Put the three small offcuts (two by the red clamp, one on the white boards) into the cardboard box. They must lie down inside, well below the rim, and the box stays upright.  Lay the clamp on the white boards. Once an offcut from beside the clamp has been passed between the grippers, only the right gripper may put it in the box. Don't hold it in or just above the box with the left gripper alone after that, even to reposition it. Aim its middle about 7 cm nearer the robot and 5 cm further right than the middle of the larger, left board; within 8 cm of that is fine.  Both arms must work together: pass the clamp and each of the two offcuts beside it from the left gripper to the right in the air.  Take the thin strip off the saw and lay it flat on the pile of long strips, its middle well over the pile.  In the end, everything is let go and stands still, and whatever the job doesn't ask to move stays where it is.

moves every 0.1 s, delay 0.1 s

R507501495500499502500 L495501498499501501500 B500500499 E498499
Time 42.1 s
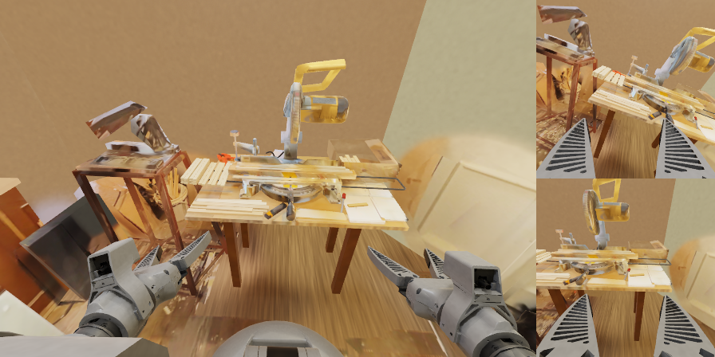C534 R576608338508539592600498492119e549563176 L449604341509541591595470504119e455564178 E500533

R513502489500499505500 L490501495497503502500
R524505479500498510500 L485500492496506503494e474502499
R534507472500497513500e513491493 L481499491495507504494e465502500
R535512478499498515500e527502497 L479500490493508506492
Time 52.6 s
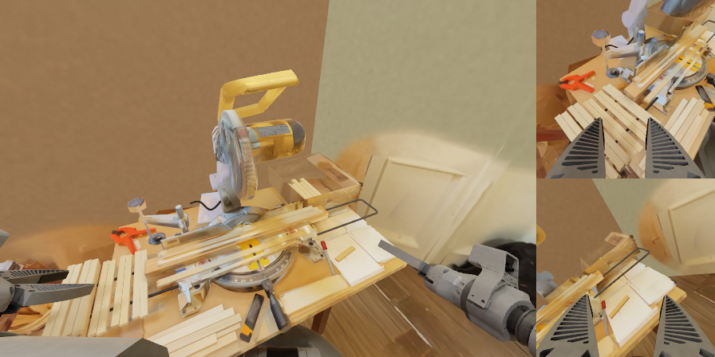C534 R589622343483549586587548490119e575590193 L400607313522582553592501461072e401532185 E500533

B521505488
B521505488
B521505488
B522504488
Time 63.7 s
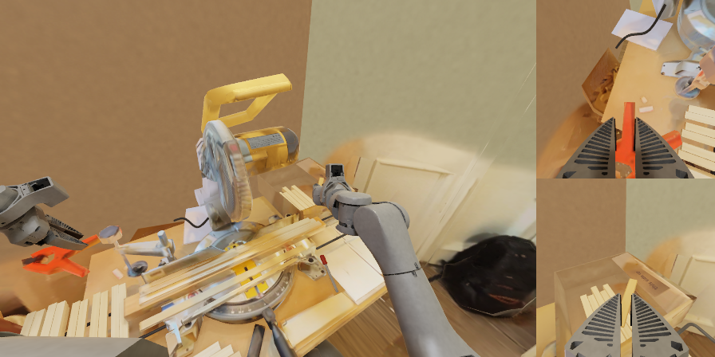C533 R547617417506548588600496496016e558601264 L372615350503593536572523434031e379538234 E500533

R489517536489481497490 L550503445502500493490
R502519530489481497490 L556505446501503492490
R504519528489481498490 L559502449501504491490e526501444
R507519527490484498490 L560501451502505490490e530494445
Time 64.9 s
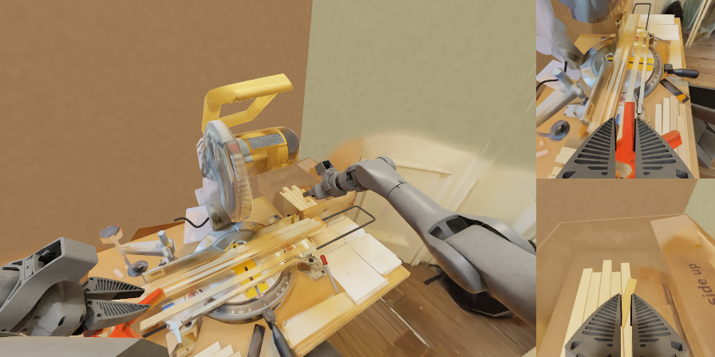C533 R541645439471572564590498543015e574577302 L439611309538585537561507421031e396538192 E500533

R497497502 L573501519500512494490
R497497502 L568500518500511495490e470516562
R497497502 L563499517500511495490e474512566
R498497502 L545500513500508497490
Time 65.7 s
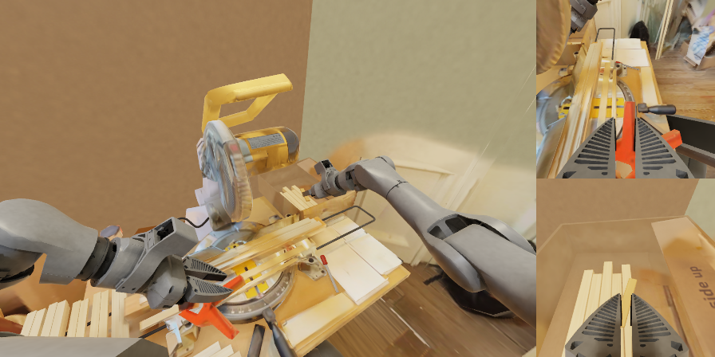C533 R541645440471571564590498543015e574577302 L477612317554580527544500410031e381547226 E500533

L504502497
L504501497
L504501498
L504501498
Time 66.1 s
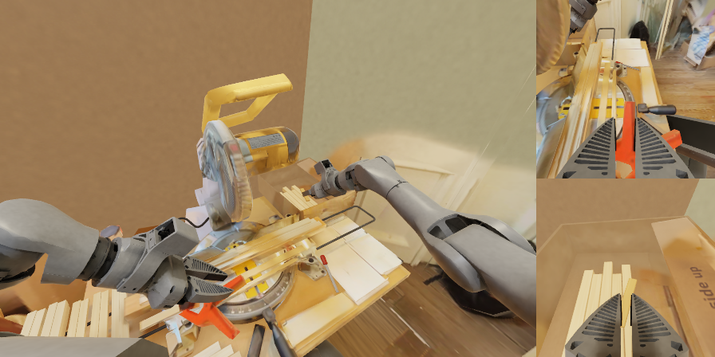C533 R541645440471571564590498543015e574577302 L477612317554580526544500410031e381546226 E500533

hold
hold
hold
R500500500500500500519
R500500500500500500519
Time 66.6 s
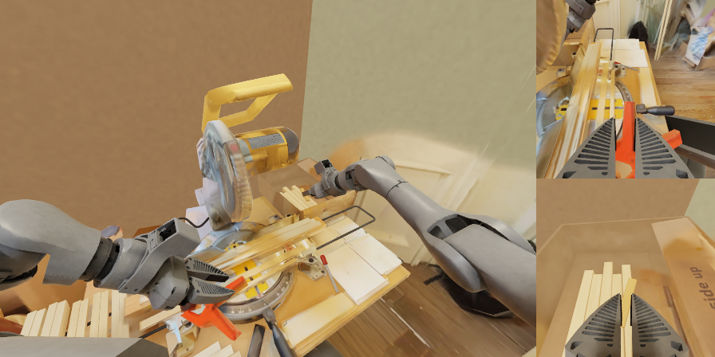C533 R541645440471571564590498543016e574577302 L478612317554580526543500410031e381546227 E500533

R500500500500500500517
hold
R502491497
R503482495
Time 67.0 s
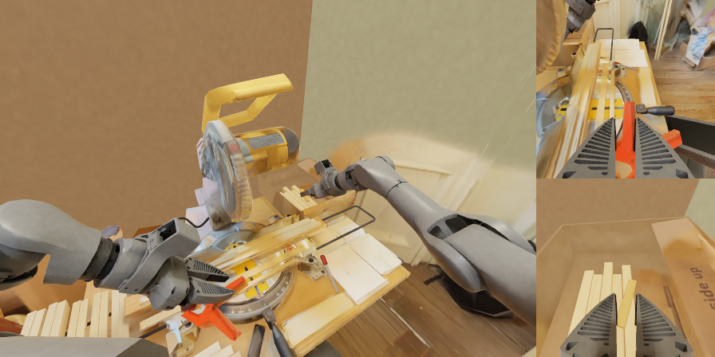C533 R540643440471571564590498543032e575577302 L478612317554580526543500410031e381546227 E500533

R503472483500497499500
R501464472500494499500
R496466459501488499508
R491471450501484499508
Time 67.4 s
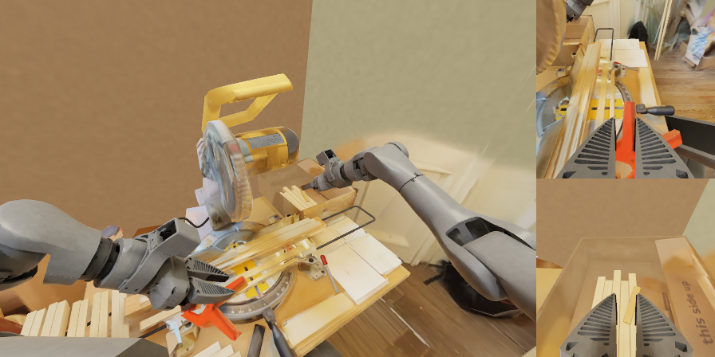C533 R539630433466570563587496550034e582578299 L478612317554580526543500410031e381546227 E500533

R490476445501483498509
R489476443501482498505
R487479441499482498506
R486481440498483498500
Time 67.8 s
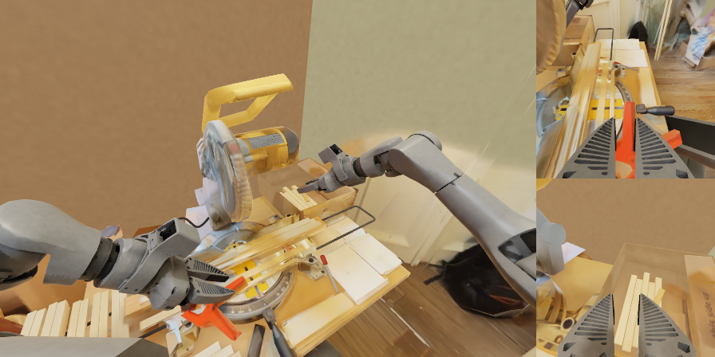C533 R531617411452569554571494570043e597578291 L478612317554580526543500410031e381546227 E500533

R483483439497484499500
R482486437496485500500
R481489437495485499500
R479492437494485499500
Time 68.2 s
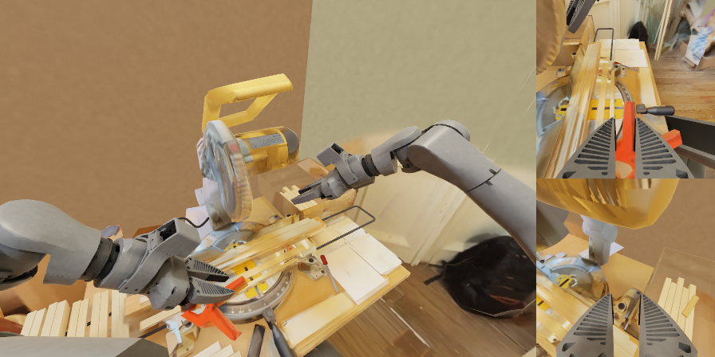C533 R523610390443571541555496583046e606574287 L478612317554580526543500410031e381546227 E500533

R477492439495483498500
R477493441497481497500
R476493444500480497500
R476493448502479496500
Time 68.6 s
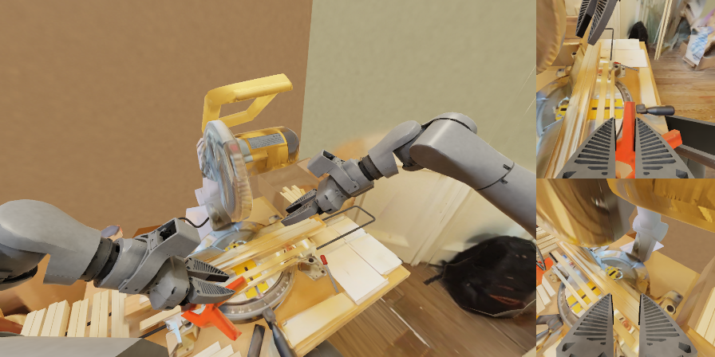C533 R510607361436575518529501596046e611570287 L478612317554580526543500410031e381546227 E500533

R476494450504477495500
R475493454505477496500
R475493454505477496500
R474493453504476496500e491482523
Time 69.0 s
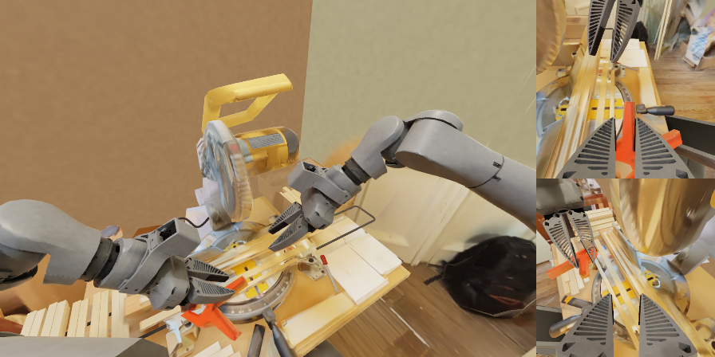C533 R500607339438579500497497600046e611565292 L478612317554580526543500410031e381546227 E500533

R474494457504478497500e488481524
R475493463505480497500
R478502472503486498500
R479509481502492499500
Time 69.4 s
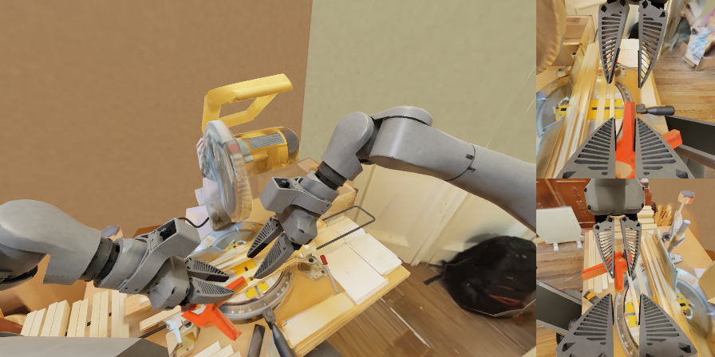C533 R491607323444582487470495595046e607560299 L478612317554580526543500410031e381546227 E500533

R483515488501497500500
R485517494e495500503
R492512496e499497503
R498500502
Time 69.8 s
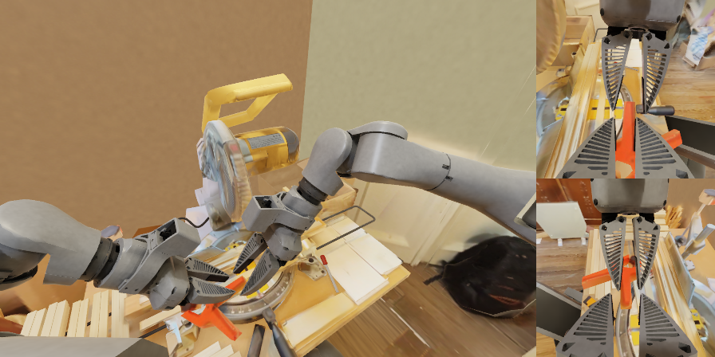C533 R483613317446583485463493593046e602562302 L478612317554580526543500410031e381546227 E500533

R499498502
hold
hold
hold
R500500500500500500460
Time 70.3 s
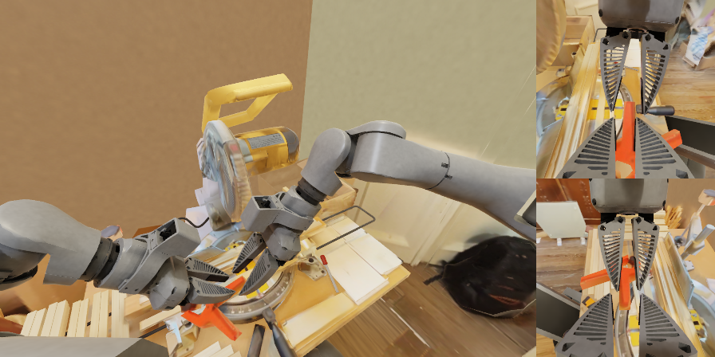C533 R483613317446583485463493593046e602561302 L478612317554580526543500410031e381546227 E500533

R500500500500500500460
R500500500500500500473
R500500500500500500479
R500500500500500500479
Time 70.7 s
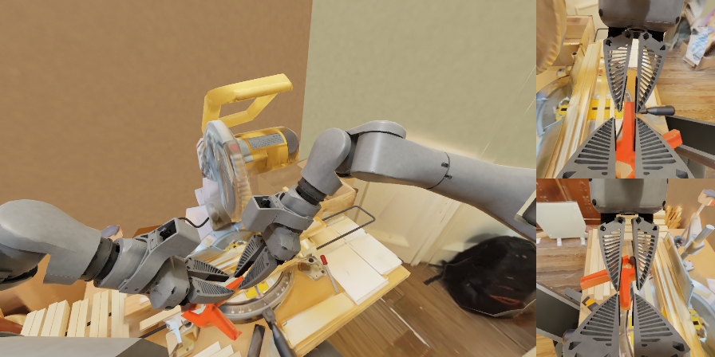C533 R483613317446583485463493593022e602561302 L478612317554580526543500410031e381546227 E500533

R500500500500500500479
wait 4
L500500500500500500524
L500500500500500500524
L500500500500500500522
L500500500500500500505e497489502
R510502504e511492497 L494494496e498485493
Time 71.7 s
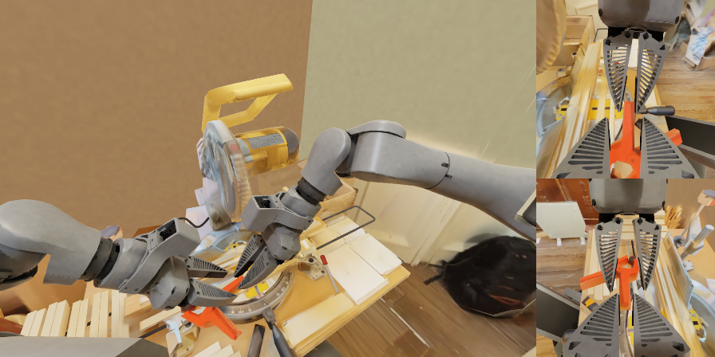C533 R483613317446583485463493593022e603561302 L478612317554580526543500410053e381546226 E500533

R520504509e520490491 L487489492
R539507517500503502490 L472489487499497501500
R552510517498504504490 L459492485500494503500
R562513515497505505490 L447502483500491504500
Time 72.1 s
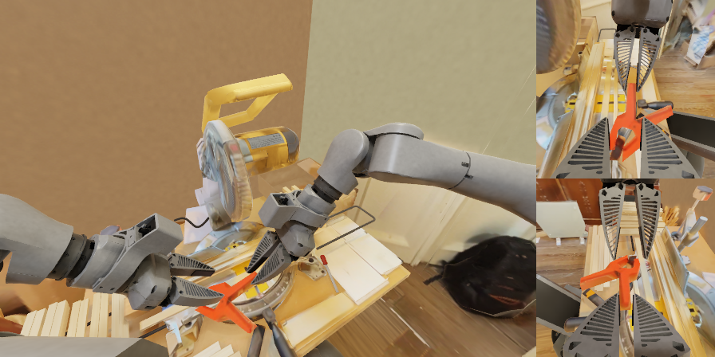C533 R493614321443581486465492593021e612558295 L469607314552581528545501411053e383541217 E500533

R564514515497506505490 L440510482500489505500
R565515514496506505490 L436513482500488505500
R565514513496506505490 L434512482500488505500
R565513514497506505490 L432511486500488506500e526477467
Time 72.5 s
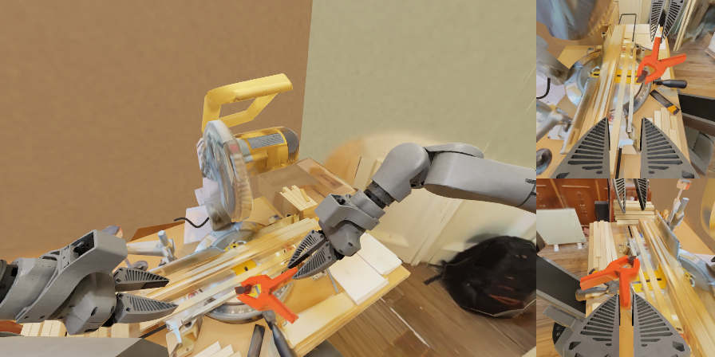C533 R517618326436575487472492596021e627554276 L445610310541584536557507418053e392535195 E500533

R566513514497506505490 L430510490500488507500e519480478
R566513514497506505490 L430509502499489508500
R566514513497506506490 L430507513499490508500
R564515514497507506490 L435504528499492508500
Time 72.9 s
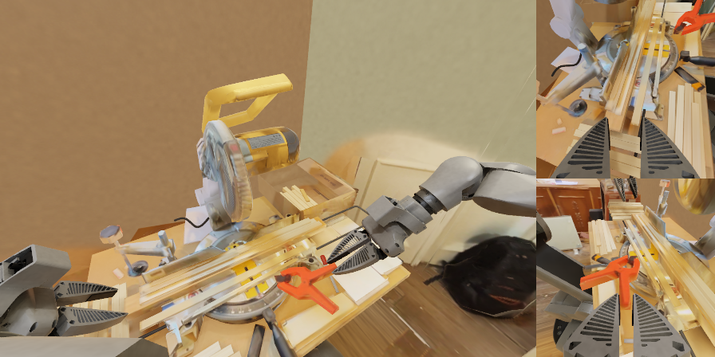C533 R539622331430570490479493598021e632550265 L421614308529587540567511427053e398529187 E500533

R563516514497508505490 L439501538499493508500
R560518516498511505490 L443498544498495509500
R557520517498514506490 L445497547498496509500
R553524517498519505490 L447497549498496508500
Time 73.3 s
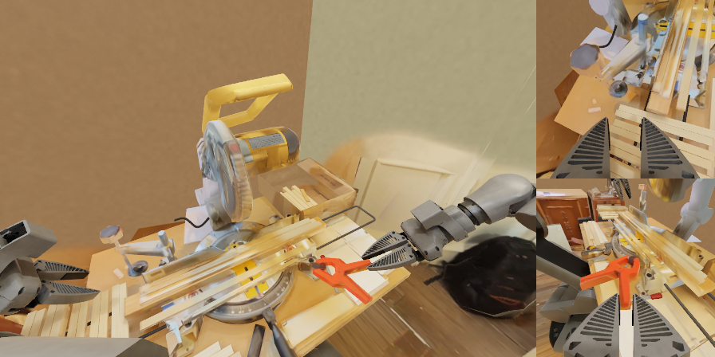C533 R567627339422562500495494600021e632553262 L395616323514591540573517434053e387529203 E500533

R549527518499522504490 L447497549498495508500
R546528517499524504490 L453502546498496506500
R544528516499525503490 L459507543498496504500
R537527512498521502490 L478519533499497498500
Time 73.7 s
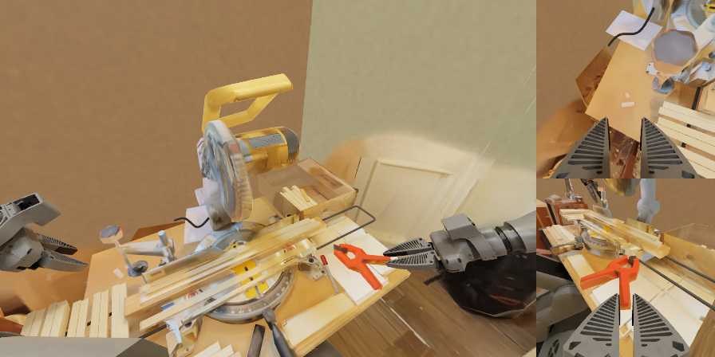C533 R586636348421556525527495596021e631557257 L376618340504593536576520439053e379526224 E500533

R531524508498517502490e497513486 L496529526501499492500
R516526503499509502490e493520494 L511539515502499487500
R506538490497504501490 L520544510502499484500
R498524496 L519540510503499487500
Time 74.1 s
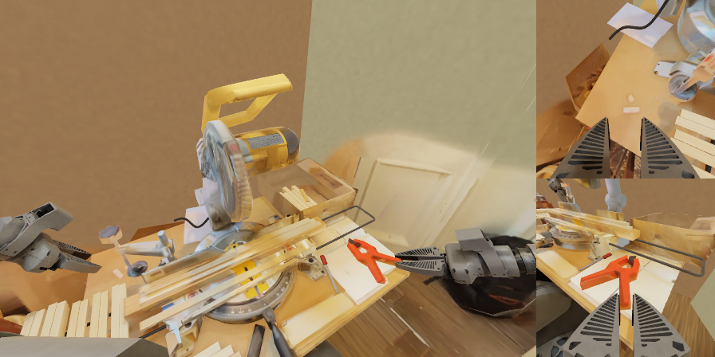C533 R597645352427555540546497589021e630561254 L377635346517593534580507440053e378529236 E500533

R498513499 L513533515503499492500e500518517
R498508497499499500523 L509523516503500496500e501517515
R498504496499499500523 L504508523504500498500
R499502497500499500520 L501500517503500500500
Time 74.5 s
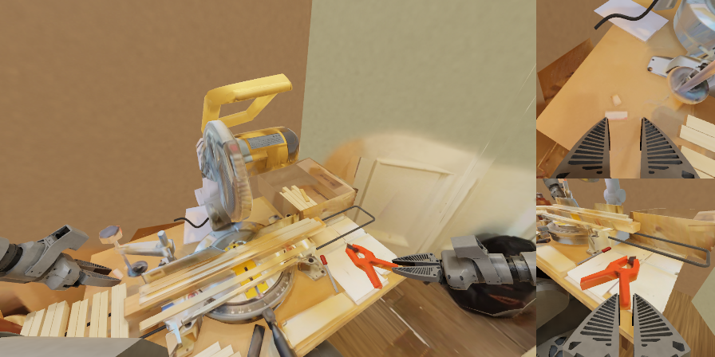C533 R597650352427554541547497588031e627565255 L383650347527590534580498441053e378535242 E500533

R500502497 L498495511
R499502497 L499495507
R499502497 L499496505
R499502497 L498497505
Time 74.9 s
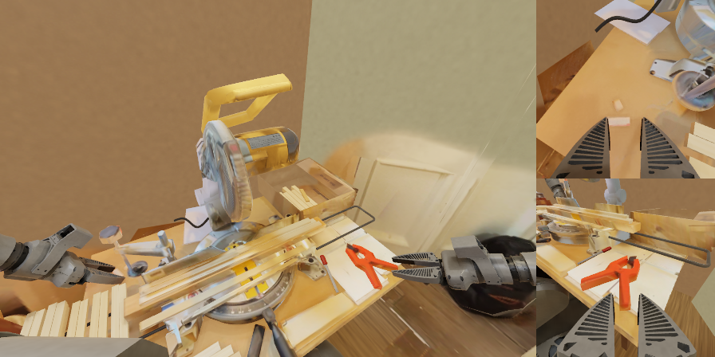C533 R597650352426554541547497588042e627566255 L383651349527590534580499440053e378535244 E500533

R499501498 L498497505
R500501498 L499498503
L500499502
hold
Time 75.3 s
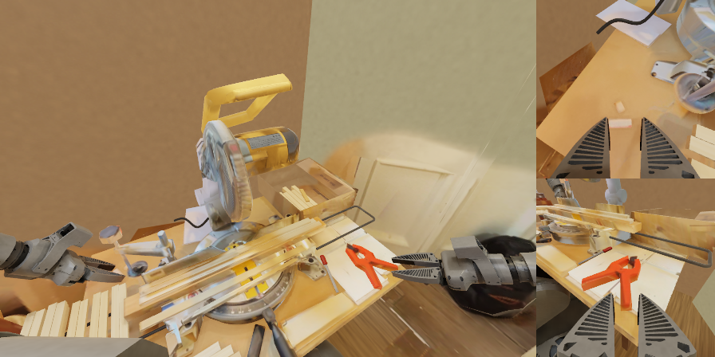C533 R597650352426554541546497589042e627566255 L383650350527590535580500441053e378535244 E500533

hold
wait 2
L497500501
L495499502
L496499502501499499500
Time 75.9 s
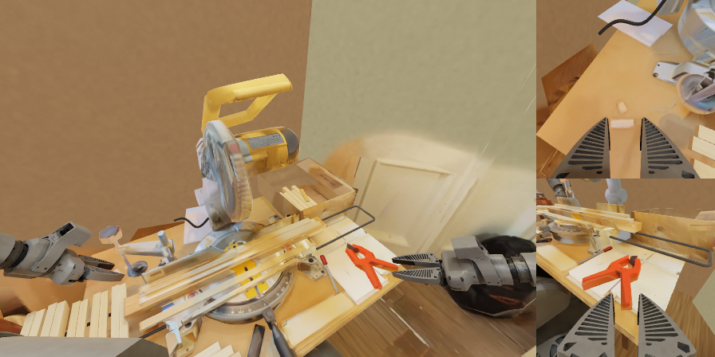C533 R597650352426554540546497589042e627566255 L382650351526590536581500441053e378535244 E500533

L500501501e501510496
L501505499e501512496
L501505501
L501505501
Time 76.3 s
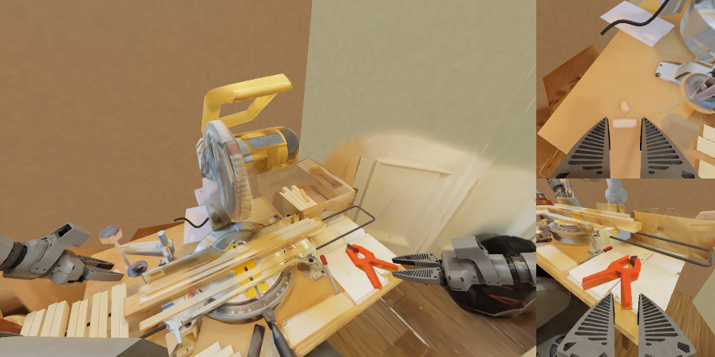C533 R597650352426554540546497589042e627566255 L382651351527589537581500441053e378537244 E500533

L500505500
L500503501
L499503501e501511497
L499502501500501501495e501511497
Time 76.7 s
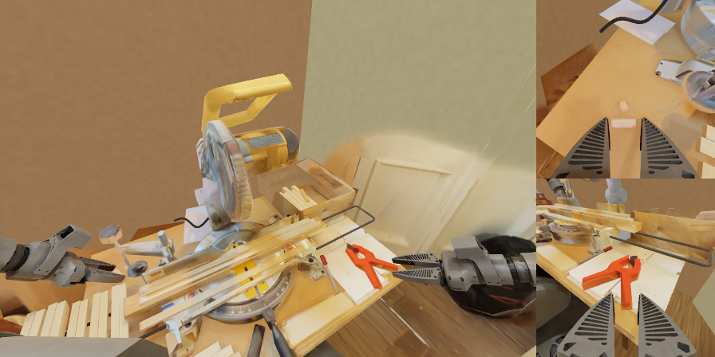C533 R597650352426554540546497589042e627566255 L382652351527589537581500441053e379538244 E500533

L501500501500500500495
L502500499499500500492
L501501498499500500492
L501501499500500500492
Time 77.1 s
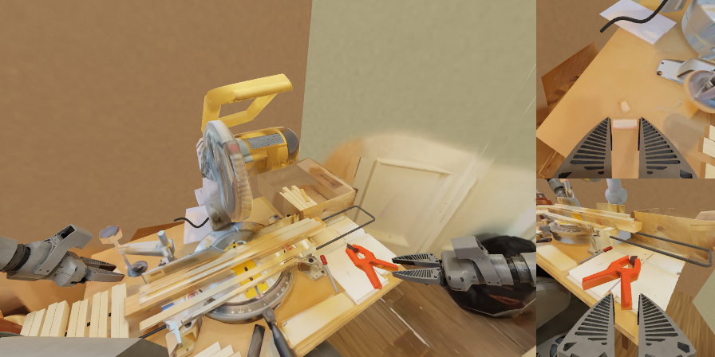C533 R597650352426554540546497589042e627566255 L382652351527589537581500441044e379541244 E500533

L500501499500500500492
L500500499500500500492
L500500499499500500492
L500501499499500500495
